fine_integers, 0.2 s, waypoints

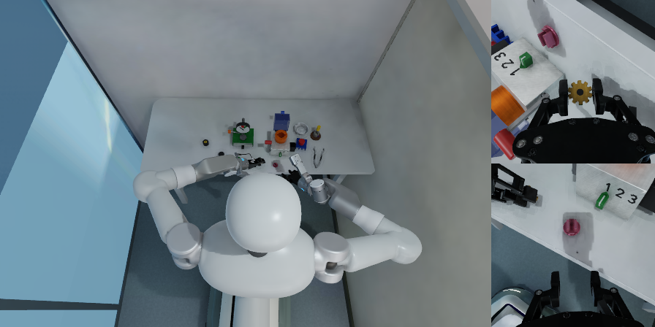R 442 -141 62, 61 42 -67, 56 -83 0, 32. L 508 -8 35, 44 -59 -67, -14 70 -70, 24. Camera -165 26 1303, 46 3 -89, 7 -100 0
44165,-14095,6199,-25541,-7871,-11293,3197,50850,-786,3544,-4326,25426,-10109,2356

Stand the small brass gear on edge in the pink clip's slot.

44148,-14084,6205,-25533,-7884,-11289,3162,50922,-763,3688,1572,24743,-8280,1234
